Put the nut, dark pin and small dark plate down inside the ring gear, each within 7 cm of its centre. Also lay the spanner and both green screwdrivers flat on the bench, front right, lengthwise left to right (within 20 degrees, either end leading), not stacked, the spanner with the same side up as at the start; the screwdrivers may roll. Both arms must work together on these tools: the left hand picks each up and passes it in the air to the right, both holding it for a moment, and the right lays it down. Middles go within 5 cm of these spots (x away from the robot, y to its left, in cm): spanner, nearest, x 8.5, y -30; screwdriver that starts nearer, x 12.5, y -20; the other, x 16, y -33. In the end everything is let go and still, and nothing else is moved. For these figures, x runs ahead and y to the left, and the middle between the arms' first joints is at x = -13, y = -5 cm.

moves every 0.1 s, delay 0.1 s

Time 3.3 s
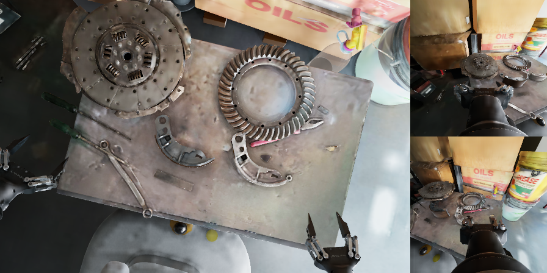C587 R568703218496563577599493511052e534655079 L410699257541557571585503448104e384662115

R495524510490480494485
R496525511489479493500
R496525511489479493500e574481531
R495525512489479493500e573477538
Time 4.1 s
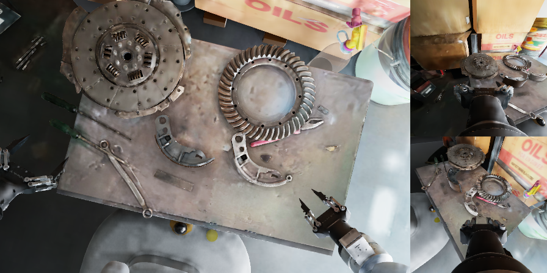C587 R563722227473586544572487568037e587641106 L410699257541557571585503448104e384662115

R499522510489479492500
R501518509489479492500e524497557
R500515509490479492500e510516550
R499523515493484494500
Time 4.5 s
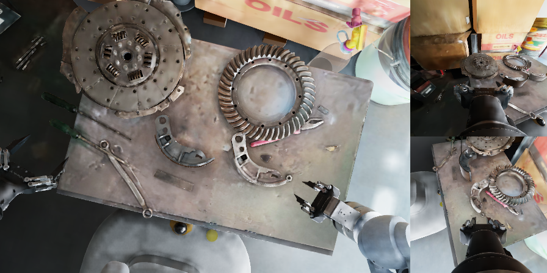C587 R563731229474594520546493588037e598639127 L410699257541557571585503448104e384662115

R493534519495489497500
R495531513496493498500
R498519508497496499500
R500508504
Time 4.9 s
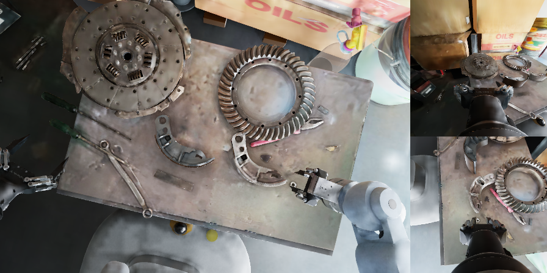C587 R561742235476596512535497594037e596649139 L410699257541557571585503448104e384662115

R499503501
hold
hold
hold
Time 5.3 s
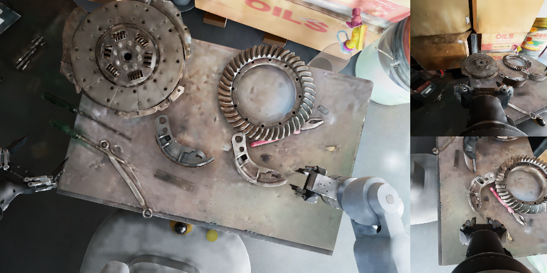C587 R561742235476596512535497594037e596650139 L410699257541557571585503448104e384662115

R502501495
R506501489
R514500478
R519499471
R516499475
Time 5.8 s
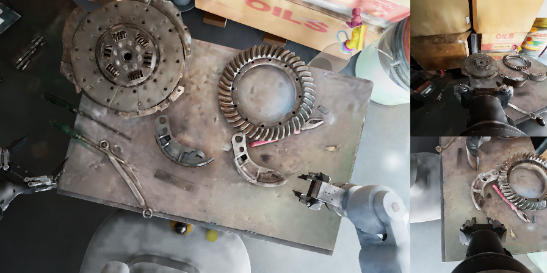C587 R565743227475596512535498594037e597645135 L410699257541557571585503448104e384662115

R511500482
R504499493
R502499497
hold
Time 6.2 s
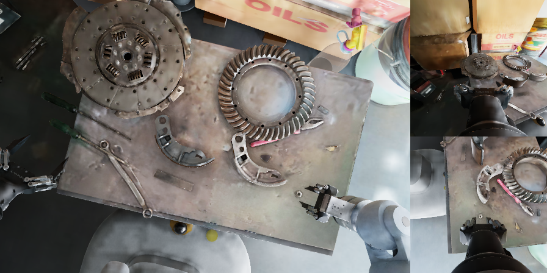C587 R567743223475596511535498594037e599640131 L410699257541557571585503448104e384662115

hold
R501499501
R501499501
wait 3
R499505500
R498511500
R497515499
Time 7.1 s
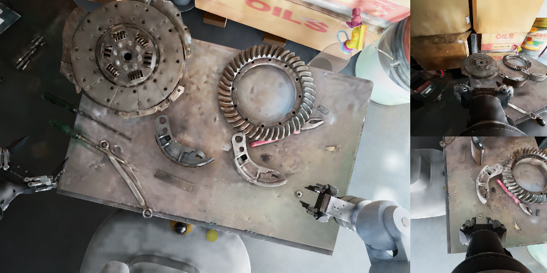C587 R567744223476596512535497594037e598641131 L410699257541557571585503448104e384662115

R496516498
R498513499
R498510499
R499506500500500500462
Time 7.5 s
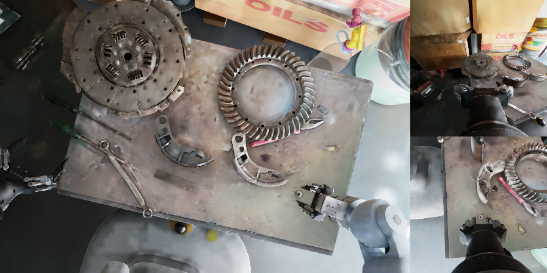C587 R567749223476596512535497594037e597643131 L410699257541557571585503448104e384662115

R499503500500500500462
R499502500500500500473
R499502500500499500484
R499501499500499500484
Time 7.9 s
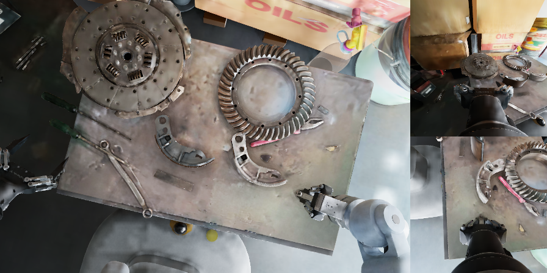C587 R567749223476596512535497594016e597644131 L410699257541557571585503448104e384662115

R498501499500500500484
R498501499
R499501499
hold
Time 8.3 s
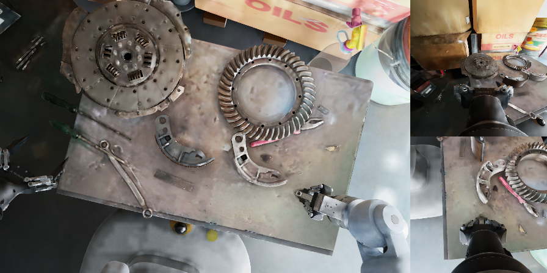C587 R566749223476596512535497594016e597643131 L410699257541557571585503448104e384662115

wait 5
R500497499
R500492499
R501479499
R502469501
R503464502
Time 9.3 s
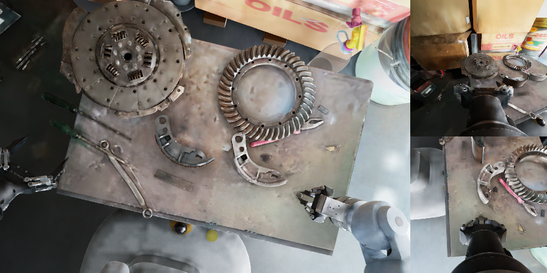C587 R567742222476596512535497594016e599640130 L410699257541557571585503448104e384662115

R501465501
R501474501
R500483501
R499492500
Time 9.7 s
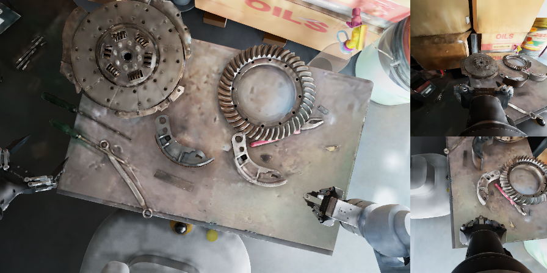C587 R567732223476596512535497594016e601633129 L410699257541557571585503448104e384662115

R500496500
hold
hold
hold
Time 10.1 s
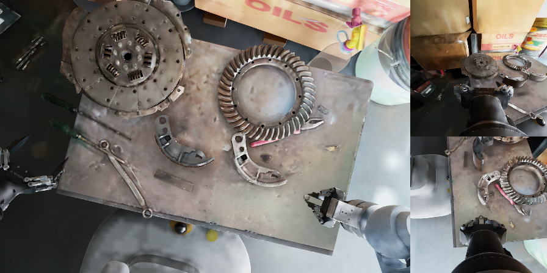C587 R567732222476596512535497594016e601632129 L410699257541557571585503448104e384662115

hold
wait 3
R497500507
R494500513500501501490
R487499528501503502490
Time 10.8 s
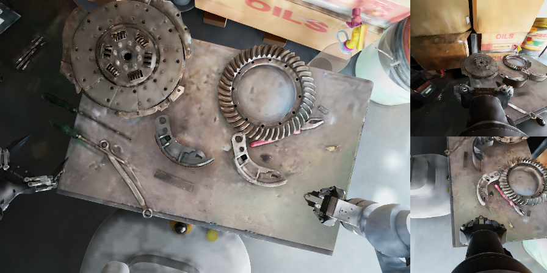C587 R566731225476596512535497594016e600636132 L410699257541557571585503448104e384662115

R483499539501504502490
R476497553502505503490
R473497561502505504490
R472496564502505504490
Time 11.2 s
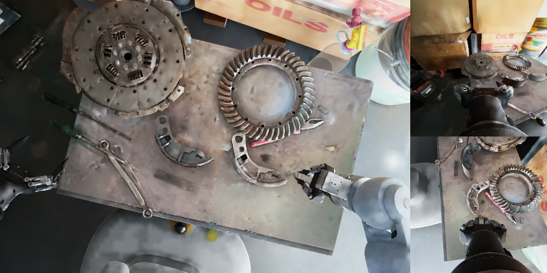C587 R557730244473595516541497591016e596650145 L410699257541557571585503448104e384662115

R473496563501506503490
R473496563501506503490e484516556
R473497563502505503490e483511555
R475497563502505503490
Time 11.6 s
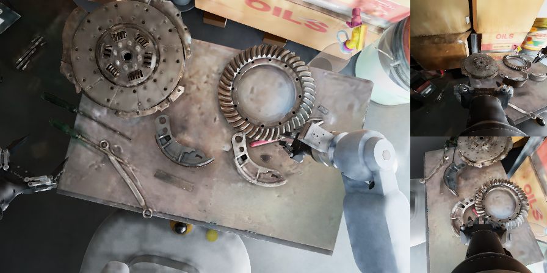C587 R546728269470593520548497588016e588660166 L410699257541557571585503448104e384662115

R474498562501506503490
R477511558501506503490
R479524553501505503490
R488540530500504502490
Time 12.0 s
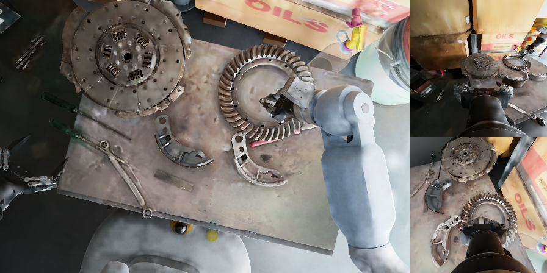C587 R536732292467591525554497584016e578664183 L410699257541557571585503448104e384662115

R496545512
R501538500
R499525500
R499516501
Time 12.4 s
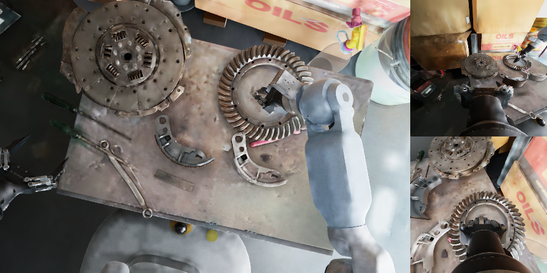C587 R535745296467591526556497583016e571668188 L410699257541557571585503448104e384662115

R499515500
R499509499500501500514
R499504499500501500514
R498501500500500500512
